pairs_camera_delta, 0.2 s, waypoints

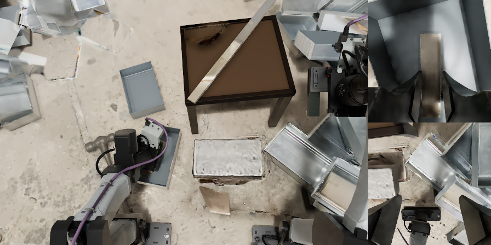R 331 -30 603, 11 -5 99, 99 1 -11, 87. L -99 110 909, 38 -24 89, 88 39 -27, 29. Camera 884, -10 -41 -91

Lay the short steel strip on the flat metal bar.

R: position x=+0 y=+0 z=+0 | L: position x=-6 y=-4 z=-19 rotation rx=-1.4 ry=-1.4 rz=-0.4 grip=-29
